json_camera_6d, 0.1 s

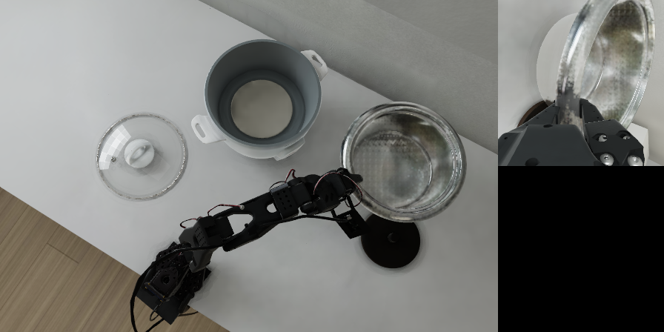R 201 24 771, 73 -13 67, 57 -42 -71, 9. Camera 891, 0 -24 -97
{"arm": {"position": [0.201, 0.024, 0.771], "rotation": [-0.377, -0.896, 0.237, 0.565, -0.425, -0.707], "gripper": 0.009}}

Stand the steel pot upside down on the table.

{"arm": {"position": [0.203, 0.020, 0.751], "rotation": [-0.373, -0.897, 0.236, 0.516, -0.412, -0.751], "gripper": 0.000}}
